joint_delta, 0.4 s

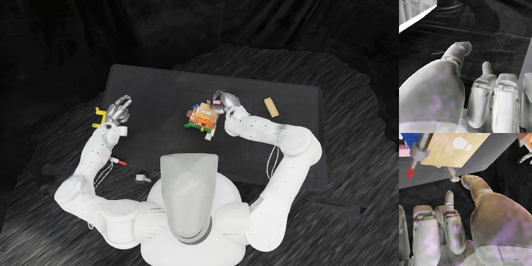R joints 101 -31 -46 91 -36 -39 -17, 552 -77 162, 26 56 -79, -92 40 -2, 27, tips -45 -77 198, -43 -111 198, -24 -78 98, -3 -82 92, 18 -87 80. L joints 33 -61 34 72 -6 4 12, 556 336 165, 58 -80 15, 66 35 -67, 37, tips -47 70 198, -46 115 198, -25 75 101, -5 78 96, 15 80 86. Camera 42 -27 1288, 30 1 -96, 2 -100 -1

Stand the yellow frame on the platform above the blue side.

R493494512500485505491503t500500500i500501500r500500500 L513484478501434435491503t500501500l500500500
